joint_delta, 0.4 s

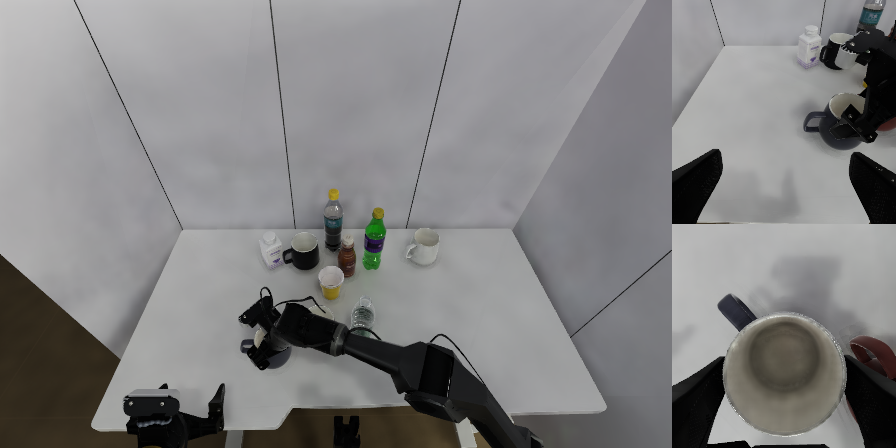R joints 66 132 -122 -9 61 21, 252 189 88, 26 32 -91, 75 -66 -2, 88. L joints -2 1 -30 2 62 -1, 112 308 196, 86 -2 -52, -3 -100 0, 100. Camera -96 57 845, 70 -3 -71, -3 -100 1

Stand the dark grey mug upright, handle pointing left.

R501509509494483502459
